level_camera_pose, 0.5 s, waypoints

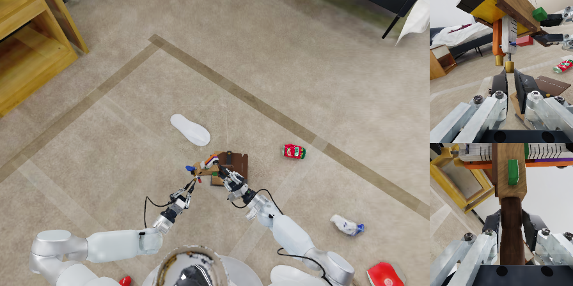R 38 1171 431, -73 -29 62, 53 -81 25, 24. L -70 1194 379, 55 -2 83, 79 35 -51, 10. Camera 1531, 2 90 43, 100 -2 0
R510793358427471562553419525024 L483799345555498583579535449010

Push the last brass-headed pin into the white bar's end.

R510793358427471562554419525000 L483798345555499584579535449000
